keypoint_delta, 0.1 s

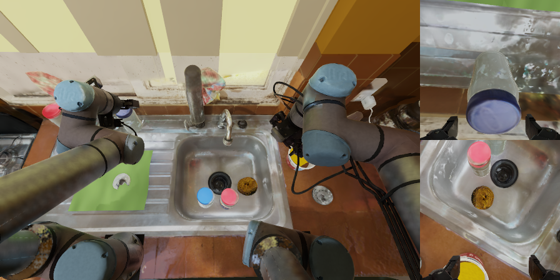R 258 575 273, 5 100 3, -51 0 86, 88. L -343 614 451, -5 85 52, -100 0 -10, 87. Camera 754, 1 90 44, 100 -1 0

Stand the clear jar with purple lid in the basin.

R500500500 L499509499496499499504499501
